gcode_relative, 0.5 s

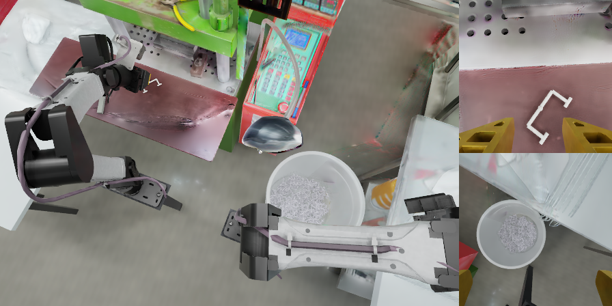R 101 -464 306, 23 -41 -89, -86 -50 1, 94. L 312 309 79, 61 -2 -79, -5 -100 -1, 34. Camera -20 -116 827, 25 10 -96, 36 -93 0

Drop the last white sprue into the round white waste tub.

T2 G91 G1 X-0.2 Y-0.1 Z0.1 A0.0 B-0.3 C-0.3 S34.2
